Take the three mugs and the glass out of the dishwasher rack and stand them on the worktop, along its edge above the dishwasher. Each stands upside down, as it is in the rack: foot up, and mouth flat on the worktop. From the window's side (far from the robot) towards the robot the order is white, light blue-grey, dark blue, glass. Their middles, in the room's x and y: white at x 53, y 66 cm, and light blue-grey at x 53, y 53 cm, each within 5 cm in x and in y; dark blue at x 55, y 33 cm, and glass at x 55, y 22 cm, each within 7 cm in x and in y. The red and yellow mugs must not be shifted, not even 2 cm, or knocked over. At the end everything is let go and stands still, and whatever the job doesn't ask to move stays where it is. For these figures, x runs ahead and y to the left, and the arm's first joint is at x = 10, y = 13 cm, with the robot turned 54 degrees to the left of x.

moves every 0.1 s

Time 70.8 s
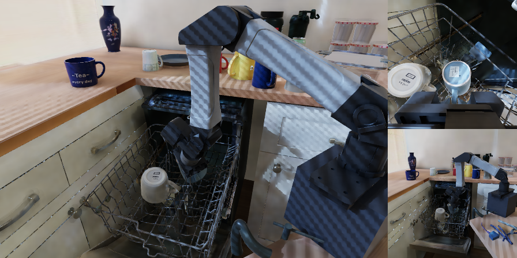C528 R501624403491570570587472540021

R510518501502498499500
R512521500501498497500
R510519499500498497500
R506515500
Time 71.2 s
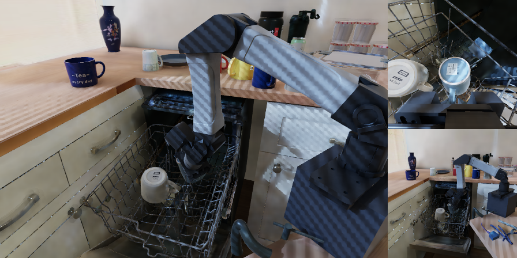C528 R503628403491570570587471540021

R502511501
R500508502
R500508501
R500508501
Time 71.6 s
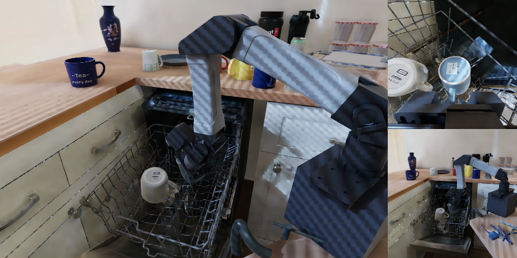C528 R504628403491570570587471540021

R500508501
R501507501
R500503501
R499500502
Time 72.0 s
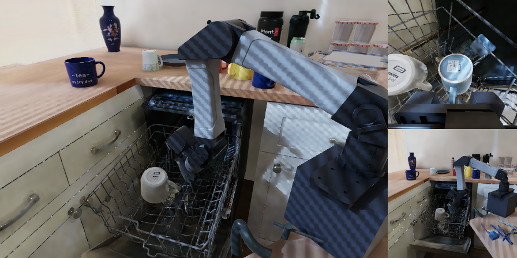C528 R504630403491570570586469541021

R498499502
hold
hold
hold
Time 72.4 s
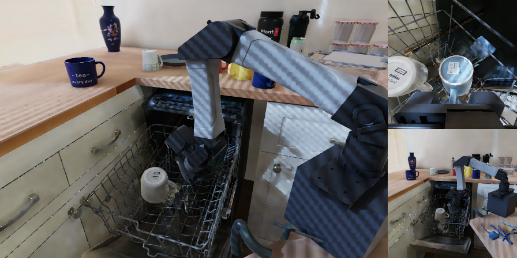C528 R504630404490570571586470541021

hold
hold
R501501499500500500479
R501501499500500500479
R502501499500501500489
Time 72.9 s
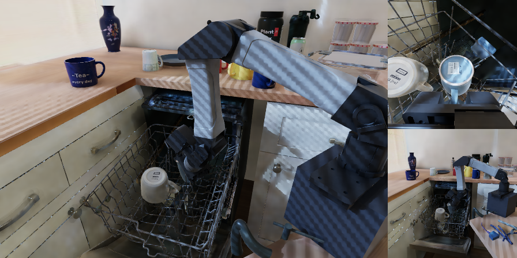C528 R503630404490570571586470542012

R503501498500501500489
R501499500501501500489
R499497501
R496491503502501502490
R494484505503502502490
R493475503503502502490
R491465502503502502490
R490457501503502502490
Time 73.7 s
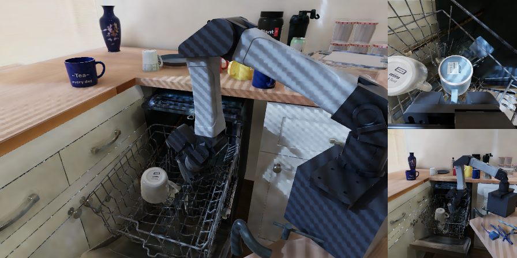C528 R505628403491570570586469541011

R487450503504502503490
R481447504505501505490
R478445504506501506490
R477440503506501506490
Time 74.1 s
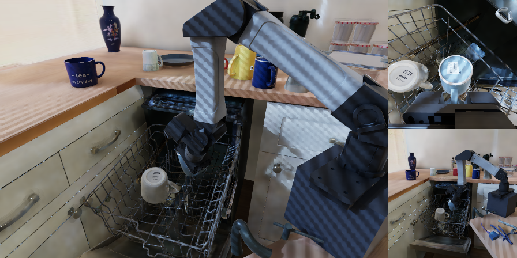C528 R504619402492571570585469541011

R478436502506501505490
R481427501505502507490
R483420501505502508490
R488412502506503510490
